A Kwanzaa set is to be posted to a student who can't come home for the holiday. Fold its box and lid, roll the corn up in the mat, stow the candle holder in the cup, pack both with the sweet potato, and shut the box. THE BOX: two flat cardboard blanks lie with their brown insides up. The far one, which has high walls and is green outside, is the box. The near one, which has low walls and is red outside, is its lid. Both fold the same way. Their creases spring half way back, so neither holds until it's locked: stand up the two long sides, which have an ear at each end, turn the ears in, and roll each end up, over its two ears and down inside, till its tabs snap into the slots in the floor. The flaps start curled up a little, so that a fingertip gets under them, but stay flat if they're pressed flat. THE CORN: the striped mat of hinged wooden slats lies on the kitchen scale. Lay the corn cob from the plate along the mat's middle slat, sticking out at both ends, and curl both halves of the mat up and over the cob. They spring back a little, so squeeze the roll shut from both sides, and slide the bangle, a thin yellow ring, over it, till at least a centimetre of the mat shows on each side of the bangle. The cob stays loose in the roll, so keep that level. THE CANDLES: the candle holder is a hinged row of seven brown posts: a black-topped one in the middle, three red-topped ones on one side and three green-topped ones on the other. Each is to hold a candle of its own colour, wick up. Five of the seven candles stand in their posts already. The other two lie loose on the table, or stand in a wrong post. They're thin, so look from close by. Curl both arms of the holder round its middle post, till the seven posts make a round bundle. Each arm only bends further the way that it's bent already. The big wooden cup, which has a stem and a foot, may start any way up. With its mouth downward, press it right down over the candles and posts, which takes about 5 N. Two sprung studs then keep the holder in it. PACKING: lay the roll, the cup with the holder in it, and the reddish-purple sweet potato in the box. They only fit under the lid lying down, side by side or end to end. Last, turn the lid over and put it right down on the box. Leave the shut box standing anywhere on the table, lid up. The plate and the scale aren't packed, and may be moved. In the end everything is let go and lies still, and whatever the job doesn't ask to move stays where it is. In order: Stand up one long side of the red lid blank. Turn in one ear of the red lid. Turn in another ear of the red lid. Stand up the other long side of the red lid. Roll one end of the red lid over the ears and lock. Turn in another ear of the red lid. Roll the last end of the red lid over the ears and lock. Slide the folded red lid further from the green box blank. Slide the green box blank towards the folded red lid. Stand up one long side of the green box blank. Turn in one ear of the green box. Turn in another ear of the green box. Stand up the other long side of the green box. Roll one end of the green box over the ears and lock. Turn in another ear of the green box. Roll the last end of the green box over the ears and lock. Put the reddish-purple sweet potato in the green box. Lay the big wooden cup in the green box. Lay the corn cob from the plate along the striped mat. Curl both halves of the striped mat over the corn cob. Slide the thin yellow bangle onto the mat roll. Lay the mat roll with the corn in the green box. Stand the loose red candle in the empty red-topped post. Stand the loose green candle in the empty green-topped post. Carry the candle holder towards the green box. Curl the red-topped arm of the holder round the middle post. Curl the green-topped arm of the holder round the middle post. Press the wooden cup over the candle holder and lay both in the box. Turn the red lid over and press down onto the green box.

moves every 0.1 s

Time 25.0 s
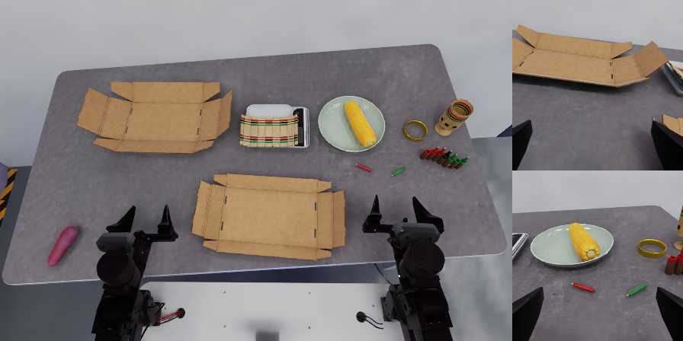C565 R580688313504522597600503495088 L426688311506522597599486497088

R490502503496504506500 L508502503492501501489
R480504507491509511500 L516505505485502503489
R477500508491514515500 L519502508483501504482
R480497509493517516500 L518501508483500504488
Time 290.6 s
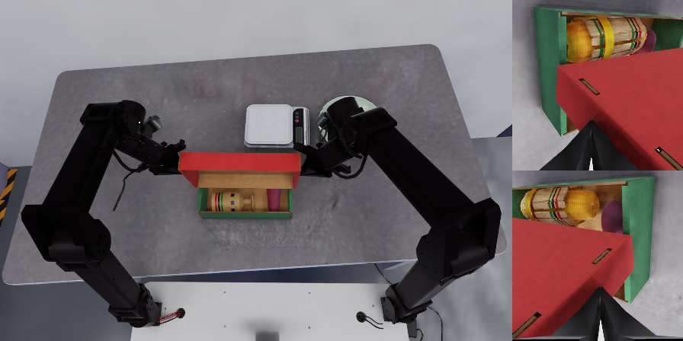C565 R522684327438578492578561488000 L451685331560579488580440506000

R493491507522499501500 L505495506521500494500
R493492508523499501500 L505494507522501494500
R493492508523499500500 L506494507523501494500
R493492508524499500500 L506495507523501494500
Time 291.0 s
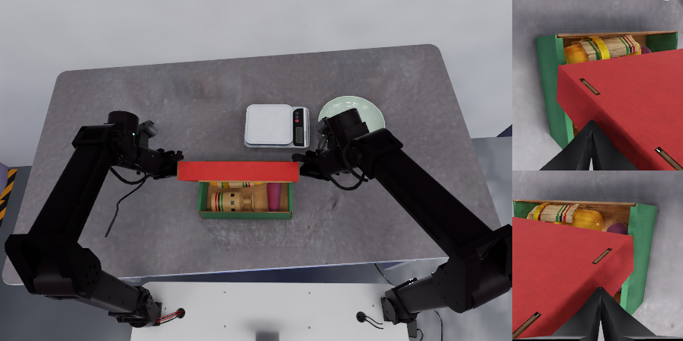C565 R521684328439579511579561503000 L450685331561579508579439492000

R493492508524499501500 L505495507523501494500
R493492508524499501500 L505495508523502494500
R493491509524499501500 L505495508524502494500
R493492509524499500500 L505495508524502494500
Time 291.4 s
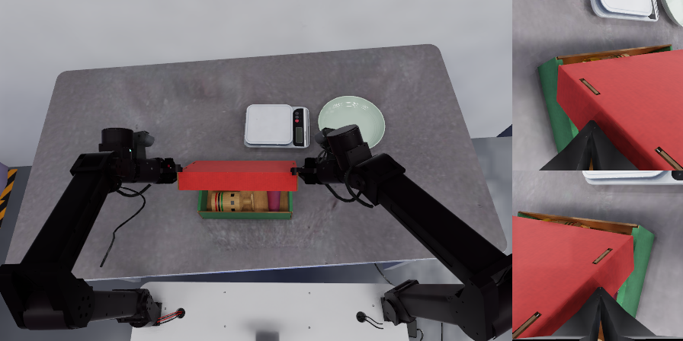C565 R521685329441575530581556519000 L450686333562573527578442477000

R493492509524499500500 L505495508524502495500
R493492508525499501500 L505495507524503495500
R493492508525499501500 L506495507524503495500
R493492508525499501500 L505495507525503495500
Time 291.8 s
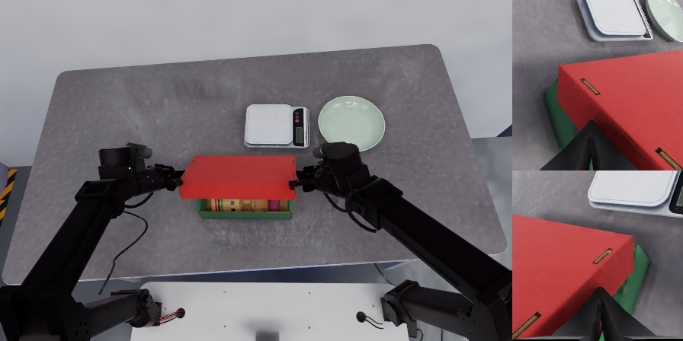C565 R521687330442566548582547533000 L450688334563563545577448463000

R493491508525498501500 L505495507525503495500
R493492508525498501500 L506495506525503495500
R493492507525498501500 L505496506525503495500
R493492506524499501500 L505496506523503495500
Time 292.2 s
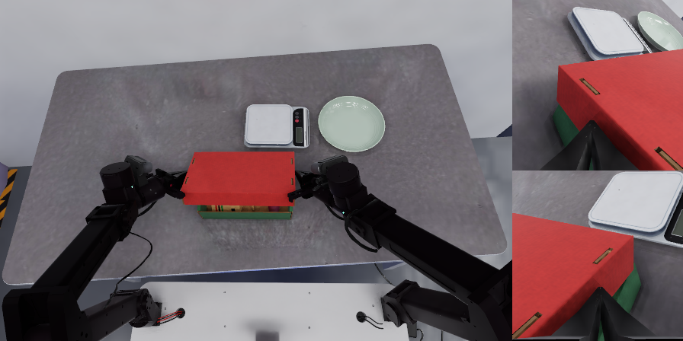C565 R520690331443552564582533546000 L449691336564546561577460450000

R493492505521499502500 L505494505521503496500
R493492505518498502500 L505494504518503497500
R493492504517498502500 L505494503517504497500
R493493502516498502500 L505495502516504497500
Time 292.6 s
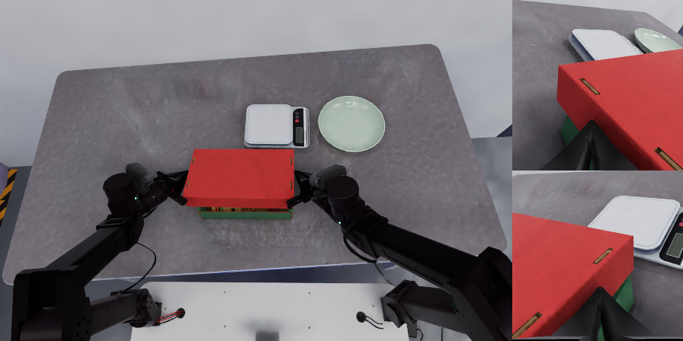C565 R520691333444541572583524551000 L449693337565535568576468444000

R493493502516498502500 L505495501516504497500
R494491502513498502500 L505493501514503497500
R494488501509498503500 L505491500510503498500
R494488500506498503500 L506490499506503498500
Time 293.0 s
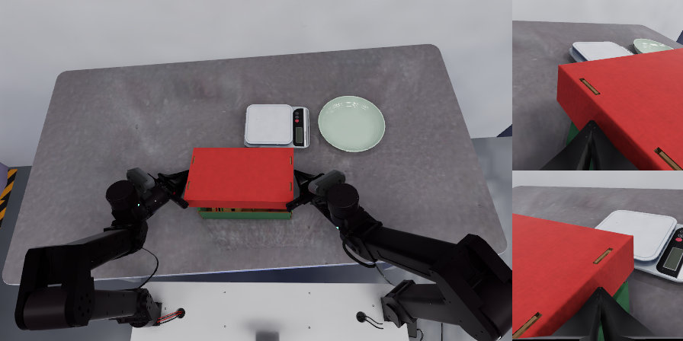C565 R520692334444532576583517553000 L449694338565525572576474440000

R494490499504498503500 L506492498504504499500
R494491498503497503500 L505494497503504499500
R494492498502497503500 L505494497503504499500
R494493498502497502500 L506494497503504499500
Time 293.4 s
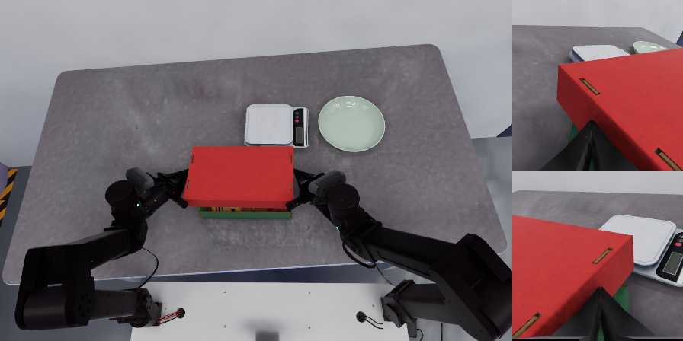C565 R520691334444530577583517553000 L449693339565524572576475440000

R495495498501497502500 L506495497502504499500
R495496498501497501500 L506497496501504499500
R495497497 L505498497500503499500
R495498497 L505498497500503499500
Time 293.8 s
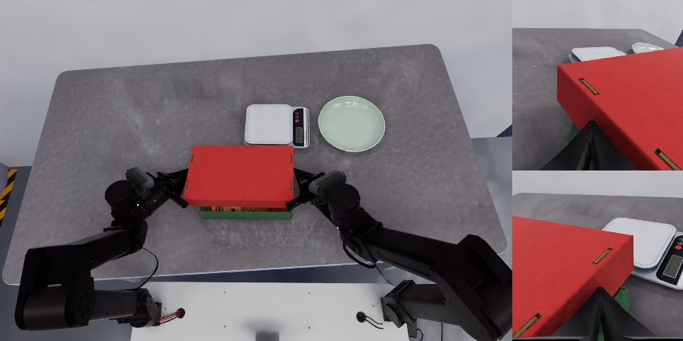C565 R520690334444529577583517554000 L449692339565524572576476439000

R495499497 L505498497500503499500
R495499497 L505499497500503499500
R496499498 L505499497500503499500
R495499498 L505499497500503499500
R495504499500496501500 L505503494500501499500
R496509500500495502500 L504507492500500500500
R495511498500494502500 L504509494
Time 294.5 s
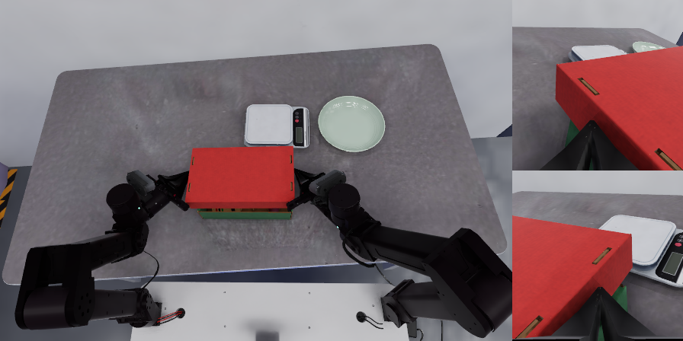C565 R520693335443530577582517554000 L449694337564524573576476440000

R494510497500495502500 L504511497
R495507495500496501500 L505508497
R497504493500496501500 L507505495
R499501491501496501500 L508501493
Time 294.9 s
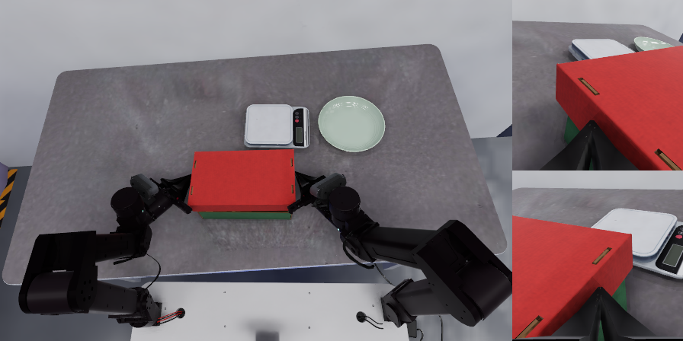C565 R521696334443530577582517554000 L450697336564524573577476440000

R500500490501496502500 L510500491
R499500491501496502500 L509501492
R498501492501496502500 L508502493
R497505494501496502500 L507504494501502499500
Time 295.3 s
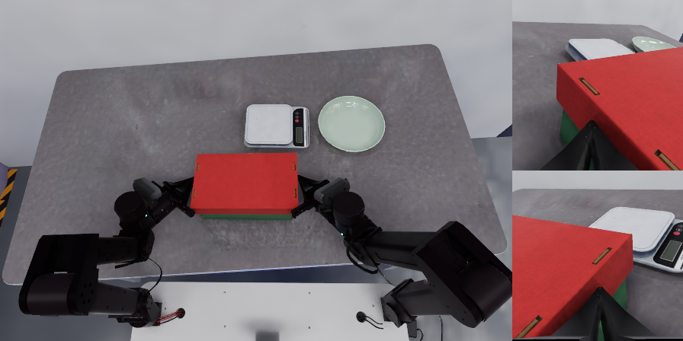C565 R522696332443528577582517555000 L452697334563523574577477441000

R496508496502496502500 L505506496502502500500
R495509497502496502500 L505507496
R495508497503496502500 L504506497502502501500
R495508497503496503500 L504506497503502501500
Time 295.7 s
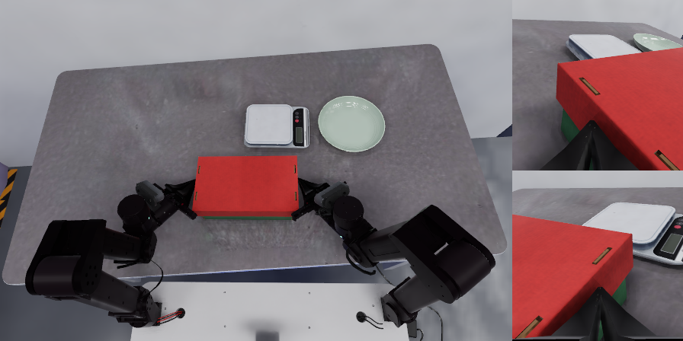C565 R523701331442526577581517555000 L452701334563523574578479441000

R495509496503496504500 L504506497503502502500
R494508496501496503500 L504506498501502502500
R494506497499496503500 L503507498
R494506497498496502500 L503507498
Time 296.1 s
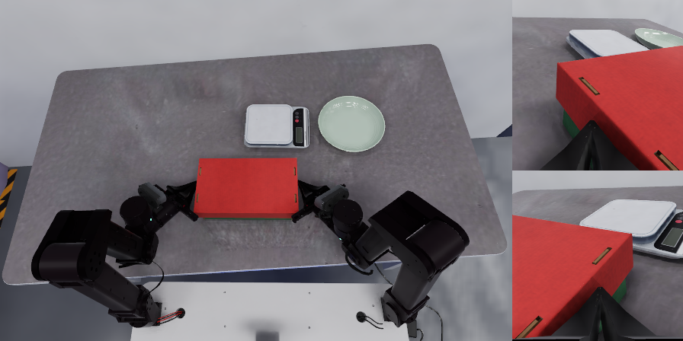C565 R523705331442524577581518556000 L452704334563524574578481440000

R494507497498496502500 L503507498498502500500
R494507497498496502500 L503506499
R493506497497496502500 L503508499497502500500
R493504497497496502500 L503506498
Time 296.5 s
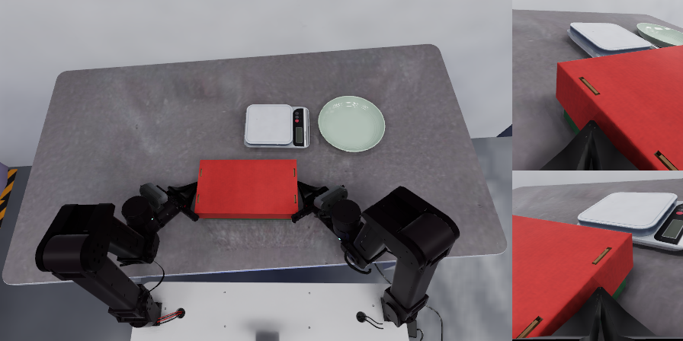C565 R523707332442526577581519555000 L452706334563525574578480441000

R494503497498496502500 L503503498
R494502496498496502500 L503502497
R493501495499496502500 L503502497
R493501495499496501500 L503502497
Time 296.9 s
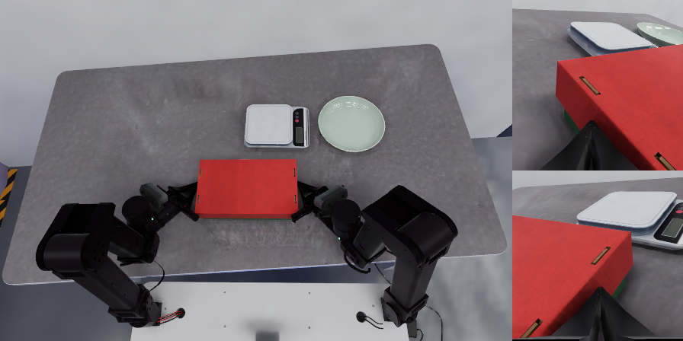C565 R523707332442525577581520555000 L452706334563526574578480441000

R494501495499496501500 L503502497
R494501495499496501500 L503502497
R494501495499496501500 L503502497
R494501495499496501500 L503501497
R501500494499496501500 L496500497
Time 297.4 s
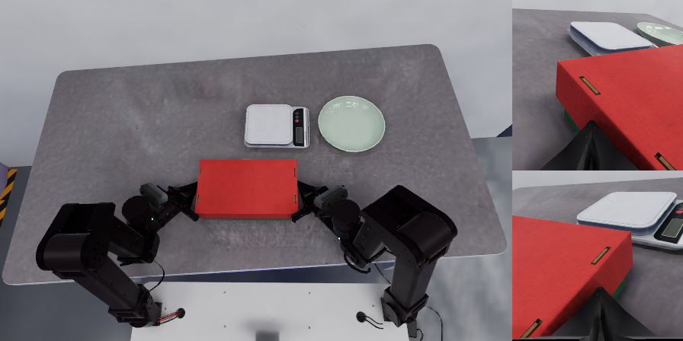C565 R523707332441525577581520555000 L452706334563526573578480440000

R508499492499496501500 L489499496
R516491493499497501514 L481493496499501500514
R525485497499501499511 L474488500499497501511
R533481500498505497528 L468481502498494502528
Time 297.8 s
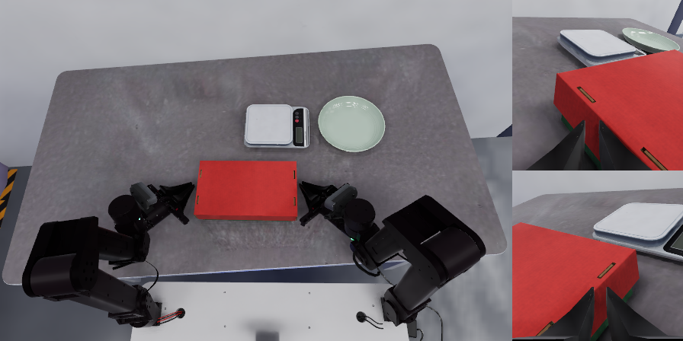C565 R526700328433521572575522563013 L448700331569523569573479434015

R536482499497506496521 L466477503497494503520
R536481498496506496532 L465476503496494503531
R536482498495506496522 L465478502495494502521
R526495500495506496513 L475490502496494502512
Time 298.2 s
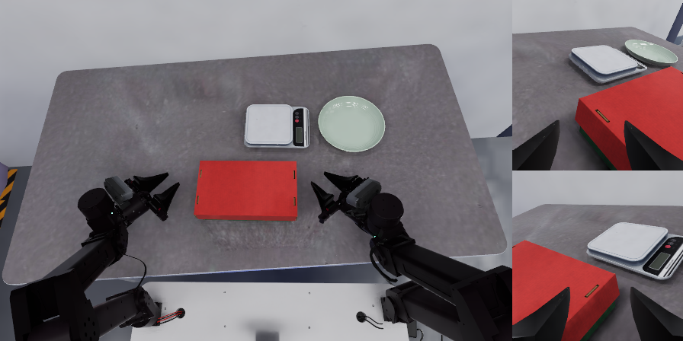C565 R535688327433521572575521563047 L439688330568523569573480435048

R516508502495506496500 L486501503496494502500
R512512504495507497500 L490506504497494502500
R512507505497507498500 L489505506498493503500
R512507506498507498500 L489504507499493503500
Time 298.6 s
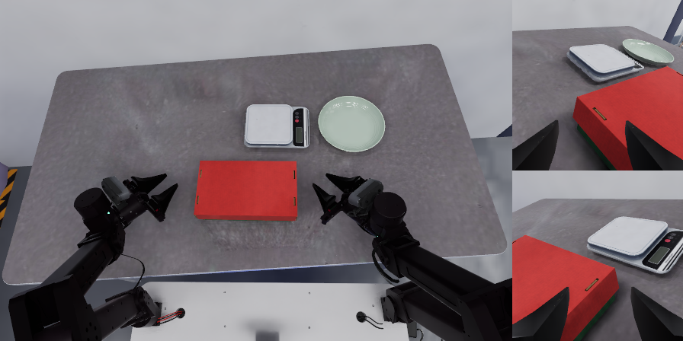C565 R535689326433523571574522563048 L439688330569523568572478434049

R512507506498507498500 L489505507499493503500
R509505505499506498500 L491504506499494502500
R506503503499504499500 L494502504500496502500
R503502501 L497500502
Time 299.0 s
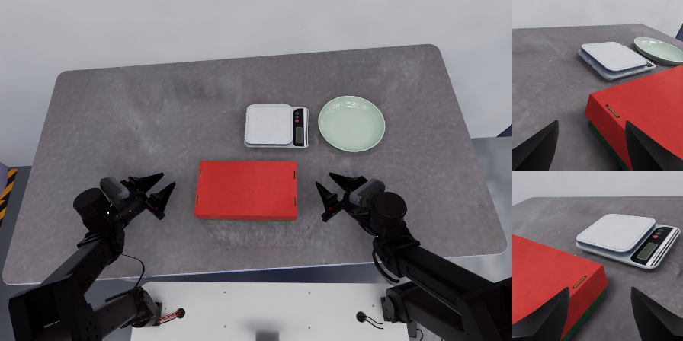C565 R538690327437525574578521559048 L436689331565526572576479439049

L498500501
hold
hold
hold
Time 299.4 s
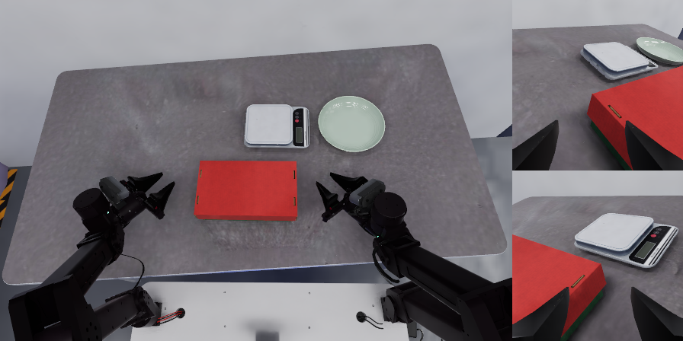C565 R538690328438526574578521558048 L436689331564526572577480439049

hold
hold
hold
hold
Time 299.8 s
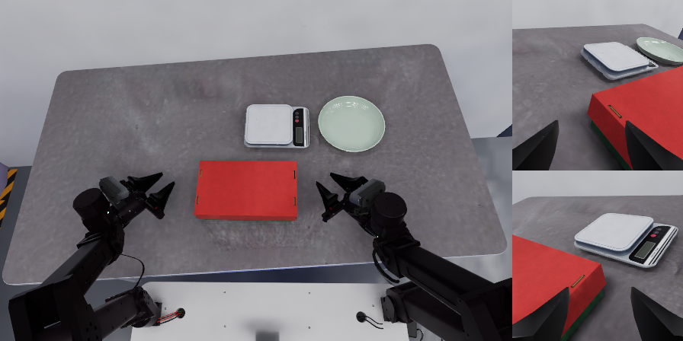C565 R538690328438526574578521558048 L436689331564526572577480439049

hold
hold
hold
hold
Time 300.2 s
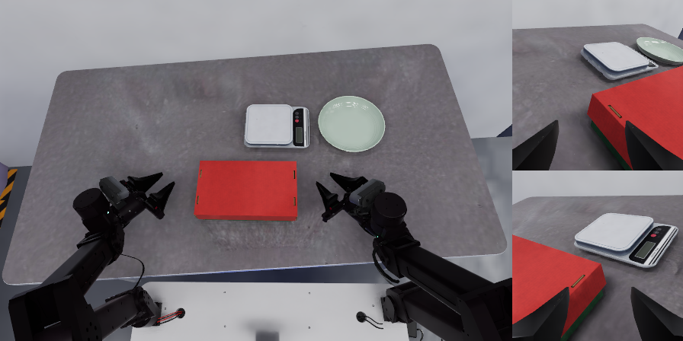C565 R538691327438526574578522558048 L436689331564526572577480439049

hold
hold
hold
hold
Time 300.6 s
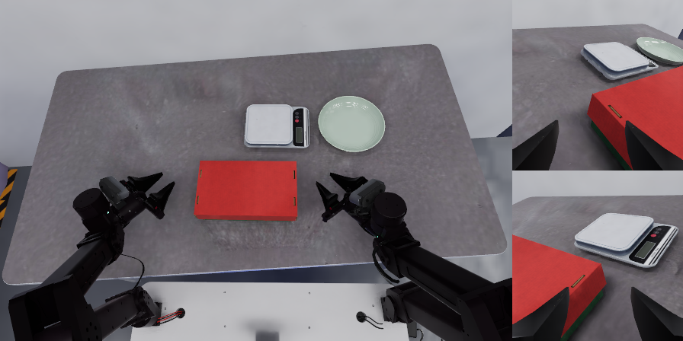C565 R538690327438526574578522558048 L436689331564526572577480439049

done
